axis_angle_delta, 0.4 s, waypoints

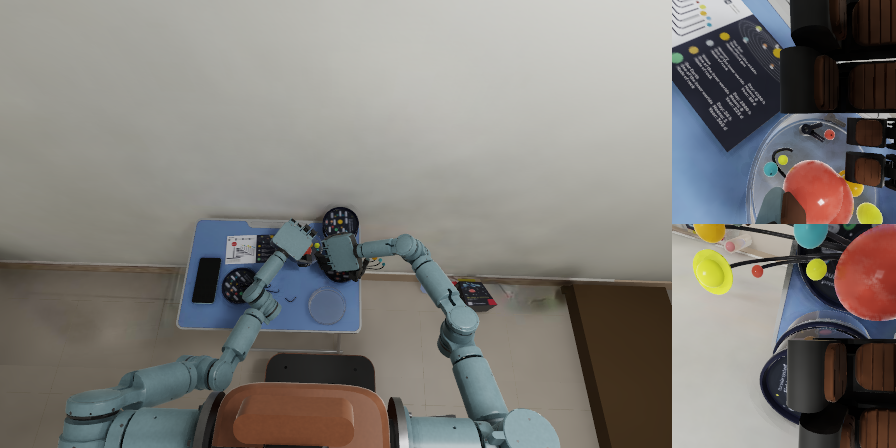R 517 -94 80, 51 -51 -70, -40 -86 33, 137, tips -79 -46 123, -121 -198 98, -97 -212 92, -14 -81 61, 5 -92 53. L 554 76 39, -1 27 -96, 99 -15 -5, 45, tips -72 76 106, -78 130 113, -55 142 112, -12 82 62, 8 92 53. Camera 67 -44 1285, 42 0 -91, 3 -100 2

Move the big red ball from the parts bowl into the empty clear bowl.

right position: 0.0 0.0 0.0; rotation: -0.33 0.89 0.31 0.2; gripper: 13.8; thumb: 0.0 -0.1 0.0; index: 0.0 0.1 0.1; middle: 0.1 0.1 0.1; ring: 0.0 0.0 0.0; little: 0.0 0.0 -0.1
left position: -0.1 0.3 0.0; rotation: 0.94 -0.19 0.28 2.0; gripper: 5.2; thumb: -0.2 -0.1 0.1; index: -0.1 0.3 0.1; middle: -0.1 0.4 0.1; ring: 0.0 0.0 -0.1; little: 0.0 0.0 0.0
